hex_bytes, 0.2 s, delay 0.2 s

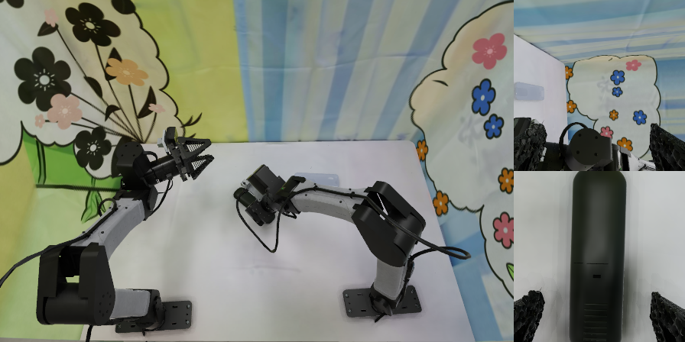R -9 860 386, -31 91 28, 67 0 74, 80. L -146 634 445, 88 5 48, 9 -99 -7, 80. Camera 898, -2 86 52, 100 3 0

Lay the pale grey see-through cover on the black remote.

77994F7BF83774A70026D800800800800800800278
